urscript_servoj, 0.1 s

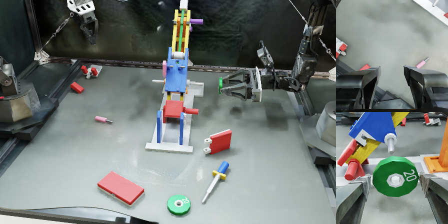R joints -54 22 67 -54 -85 0, 141 -145 95, 0 100 -7, 100 0 -1, 53. L joints 31 -30 32 3 73 -5, 145 259 225, 14 -20 -97, -82 -57 0, 35. Camera -745 -87 587, 82 11 -56, 13 -99 0
servoj([-0.9406, 0.3856, 1.1608, -0.9419, -1.4835, 0.0084]) # right
rq_move(53) # right
servoj([0.5388, -0.5164, 0.5522, 0.0597, 1.2669, -0.0913]) # left
rq_move(122) # left

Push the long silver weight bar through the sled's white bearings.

servoj([-0.8436, 0.4357, 1.1133, -0.8542, -1.5476, -0.0047]) # right
rq_move(207) # right
servoj([0.5346, -0.5138, 0.5320, 0.0607, 1.2715, -0.0833]) # left
rq_move(117) # left
